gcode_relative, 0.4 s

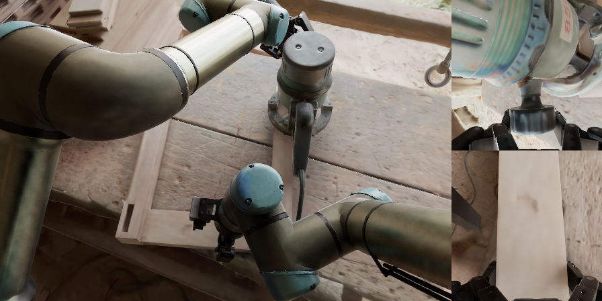R 304 99 13, 8 27 -96, 100 2 9, 80. L 735 -60 144, -19 -71 -68, 8 68 -73, 53. Camera 71 -1 768, 50 14 -85, 14 -99 -8

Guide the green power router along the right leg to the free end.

T1 G91 G1 X0.0 Y0.0 Z0.0 A0.0 B0.0 C0.0 S39.5
T2 G91 G1 X10.7 Y0.5 Z0.1 A0.0 B0.0 C0.0 S12.9
